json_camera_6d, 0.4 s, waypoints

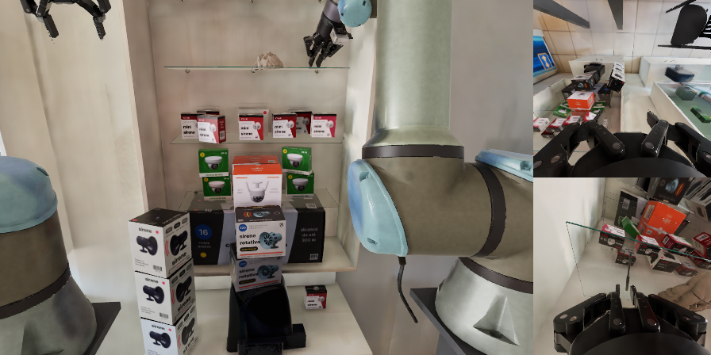R 163 -391 1046, -22 49 84, -95 8 -30, 24. L -379 -285 625, -2 72 69, -100 4 -7, 87. Camera 856, 0 -96 -27
{"right": {"position": [0.163, -0.391, 1.046], "rotation": [0.214, 0.866, -0.452, -0.951, 0.080, -0.298], "gripper": 0.024}, "left": {"position": [-0.379, -0.285, 0.625], "rotation": [0.080, 0.689, -0.721, -0.997, 0.040, -0.072], "gripper": 0.087}}

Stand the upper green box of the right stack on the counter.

{"right": {"position": [0.186, -0.394, 0.931], "rotation": [0.179, 0.918, -0.355, -0.956, 0.076, -0.284], "gripper": 0.064}, "left": {"position": [-0.379, -0.285, 0.625], "rotation": [0.080, 0.689, -0.721, -0.997, 0.041, -0.072], "gripper": 0.087}}
